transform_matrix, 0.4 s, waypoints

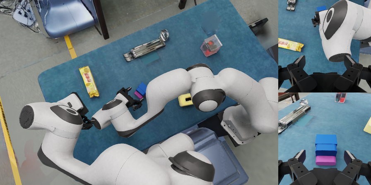R 367 214 82, 30 -76 -57, -93 -36 0, 85. L 315 474 334, 6 -37 -93, -99 -16 0, 85. Camera 52 346 1253, 26 -12 -96, -44 -90 0
right matrix: 0.209 -0.931 0.299 0.367 -0.532 -0.364 -0.764 0.214 0.821 0.001 -0.571 0.082; gripper: 0.085
left matrix: 0.153 -0.986 0.058 0.315 -0.914 -0.164 -0.372 0.474 0.376 0.003 -0.927 0.334; gripper: 0.085

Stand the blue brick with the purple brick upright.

right matrix: 0.197 -0.940 0.279 0.385 -0.542 -0.341 -0.768 0.159 0.817 0.000 -0.577 0.040
left matrix: 0.155 -0.986 0.061 0.315 -0.914 -0.166 -0.371 0.474 0.376 0.002 -0.927 0.335
